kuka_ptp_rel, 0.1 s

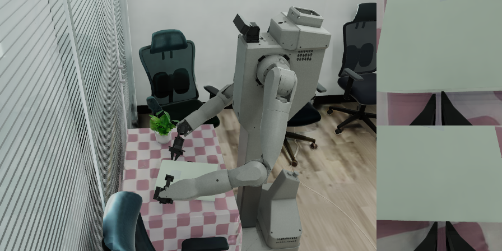R joints -6 -27 39 89 15 -15 37, 488 -9 25, 33 63 -70, 94 -22 25, 9. L joints 17 35 -28 -65 -11 -28 69, 551 247 29, 1 -71 -70, -94 23 -25, 6. Camera 564 1581 1384, -9 -82 -56, -99 11 0

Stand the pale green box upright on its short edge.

R: PTP_REL {A1 -0.12, A2 0.22, A3 0.08, A4 0.03, A5 0.05, A6 -0.18, A7 0.08}
R: GRIP(9.3)
L: PTP_REL {A1 0.01, A2 0.00, A3 0.05, A4 -0.18, A5 0.07, A6 0.08, A7 0.14}
L: GRIP(5.8)
